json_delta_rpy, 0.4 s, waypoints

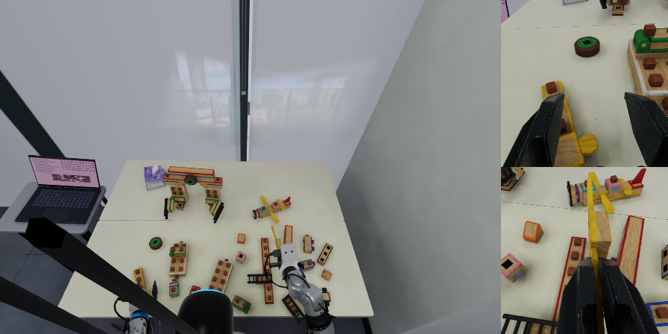R 303 -207 156, 86 14 -49, 16 -99 -1, 5. L 228 268 80, 94 14 -30, 11 -99 -10, 49. Camera -62 -68 1000, 68 -4 -73, -3 -100 2

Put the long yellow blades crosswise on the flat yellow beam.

{"right": {"position": {"x": -1.8, "y": -0.4, "z": -4.5}, "rotation": {"roll": 0.0, "pitch": 0.7, "yaw": -0.3}, "grip": 0.00}, "left": {"position": {"x": -59.1, "y": 12.5, "z": -19.3}, "rotation": {"roll": -6.9, "pitch": 12.6, "yaw": 17.3}, "grip": 0.61}}
